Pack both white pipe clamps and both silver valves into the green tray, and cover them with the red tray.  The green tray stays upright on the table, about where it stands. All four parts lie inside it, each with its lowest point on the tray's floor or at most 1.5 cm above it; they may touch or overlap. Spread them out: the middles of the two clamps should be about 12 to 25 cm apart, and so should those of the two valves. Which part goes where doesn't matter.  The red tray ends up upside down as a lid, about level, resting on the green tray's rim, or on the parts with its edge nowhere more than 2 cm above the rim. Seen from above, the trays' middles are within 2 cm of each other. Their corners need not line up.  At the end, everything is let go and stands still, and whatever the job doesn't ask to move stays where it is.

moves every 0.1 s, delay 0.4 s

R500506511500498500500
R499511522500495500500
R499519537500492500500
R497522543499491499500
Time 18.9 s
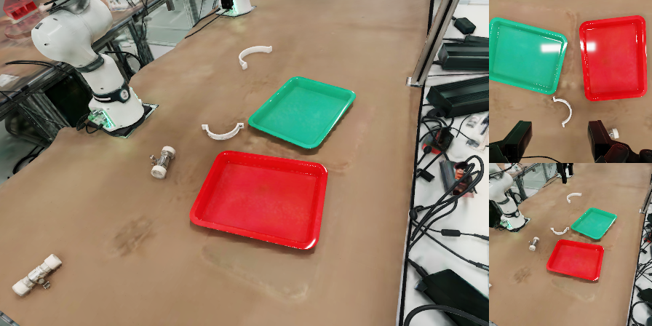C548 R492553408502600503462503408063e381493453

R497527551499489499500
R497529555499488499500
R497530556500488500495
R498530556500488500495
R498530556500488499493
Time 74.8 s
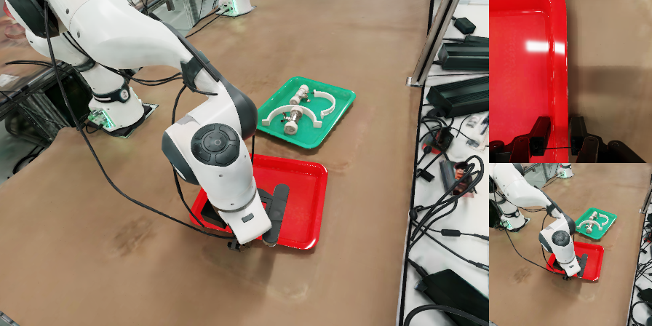C548 R487659329503599510471510405018e412537402

R500477500497500501490
R499460500496500501490
R498454501495500502490
R497451499489501504490
R497451498483501506490
R499450500477500507490
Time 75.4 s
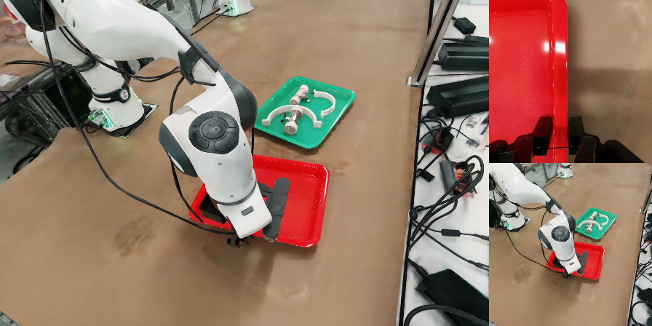C548 R487650329502600506471507405016e411532406

R496448498475500508490
R498445503475498508490
R503442511476496508490
R510444523477493506490
R512449530479491505490
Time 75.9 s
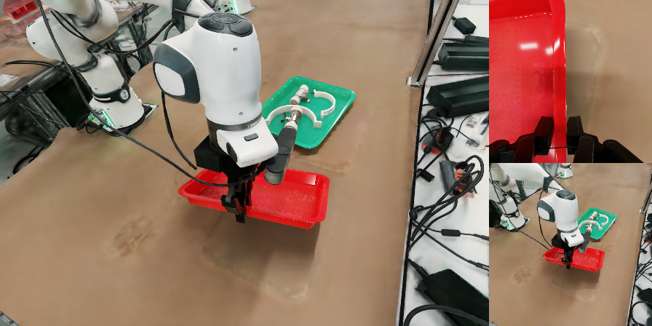C548 R487622327493596474472473408015e408515421

R516458538481488503490
R518463541482487502490
R522472547482485501490
R524478550482484500490
R525486552483484499490
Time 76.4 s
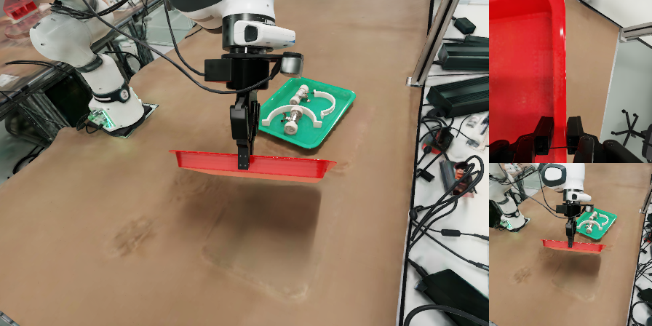C548 R494594340492577437489436424015e401503439

R526488552483484498490
R527491552484483497490
R528493554485483496490
R527495553486483495490
R527495552486484494490
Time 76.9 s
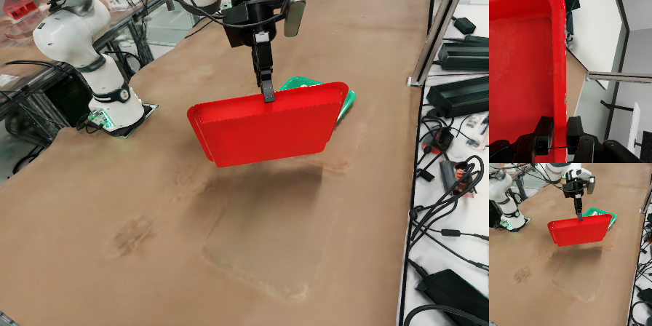C548 R508583367515553417509415447015e393497450

R528497553487484494490
R529498554488484493490
R530501554489483493490
R529502553490483493490
R528503552491484492490
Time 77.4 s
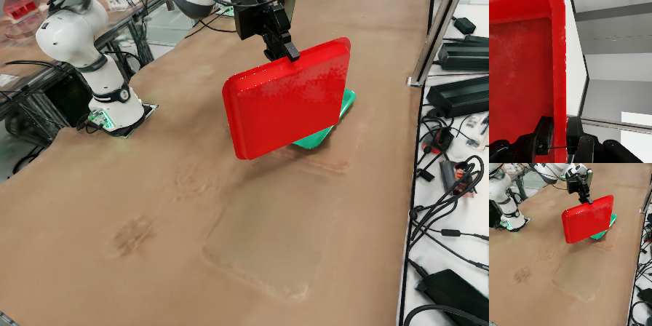C548 R523581397546529416514404474015e392496456

R529504552491484491490
R524510544493487492490
R519514534494490493490
R513514520496494495490
R509515513497496496490
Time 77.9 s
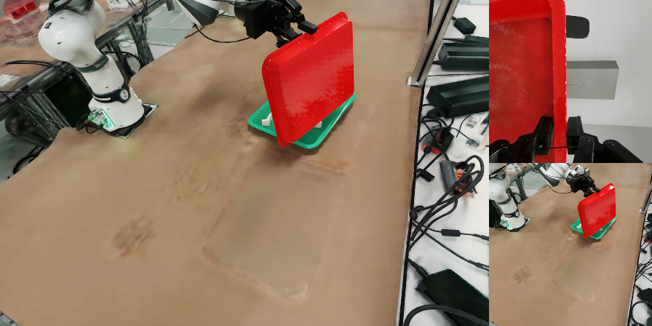C548 R538583427572508431505400494015e399499459

R504507505498498498490
R502499501
R500496499
R500498500
hold
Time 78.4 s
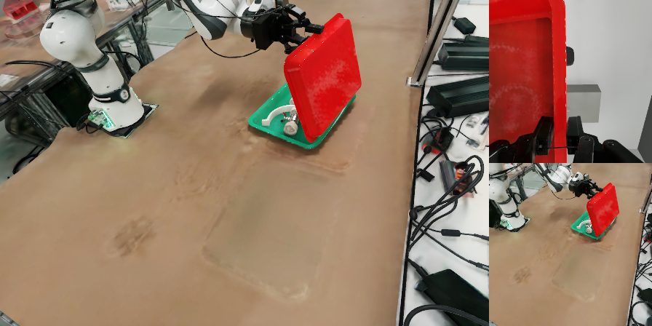C548 R544591438580497440498400501015e409503461

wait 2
R500503500
R500508500
R500511500
R500510500
R493509507
R485510513
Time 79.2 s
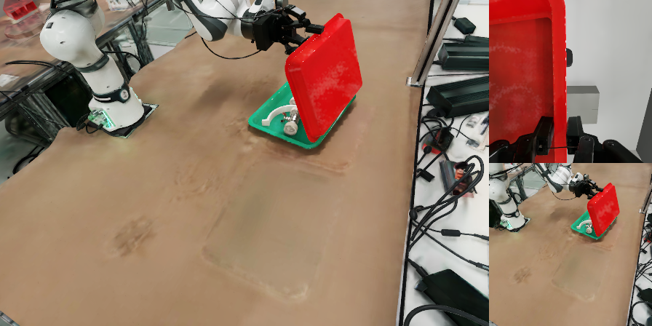C548 R544591438580497440498400501015e409504462

R474517520
R470522523
R470527522
R471529521
R476529518503501504514
